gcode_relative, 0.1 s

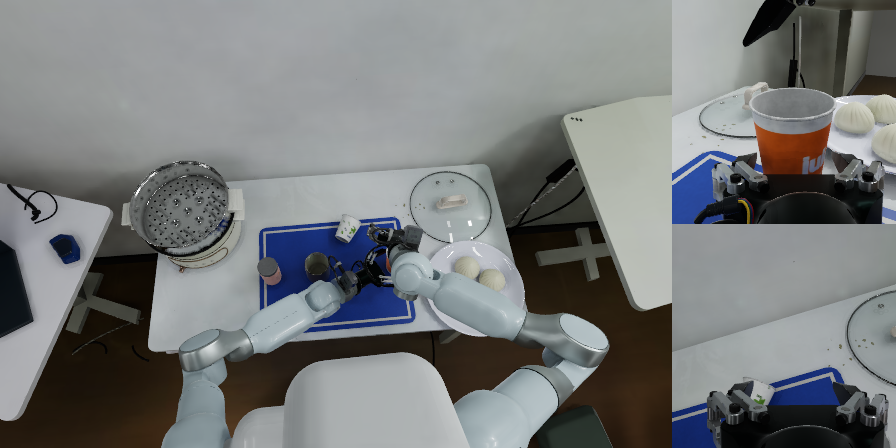R 558 -190 201, 72 4 -69, -19 -95 -26, 90. L 497 -232 71, 43 -84 -32, -89 -46 0, 86. Camera 66 -16 1313, 42 -2 -91, -9 -100 -1

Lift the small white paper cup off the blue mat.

T1 G91 G1 X0.3 Y2.7 Z-0.4 A0.1 B0.1 C0.0 S89.4
T2 G91 G1 X-1.8 Y2.1 Z0.4 A0.0 B0.0 C0.0 S89.8
